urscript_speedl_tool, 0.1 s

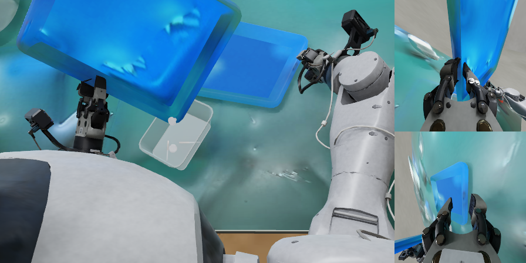R 116 794 554, -34 62 71, 62 72 -33, 40. L -316 638 447, 21 -37 90, 67 -62 -41, 5. Camera 858, -16 88 44, 98 17 0

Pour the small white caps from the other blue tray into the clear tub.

speedl(in_tool([0.000, 0.000, 0.000, 0.00, 0.00, 0.00]), a=5) # right
rq_move(169) # right
speedl(in_tool([0.024, 0.081, -0.079, -0.51, 0.42, 0.24]), a=5) # left
rq_move(255) # left
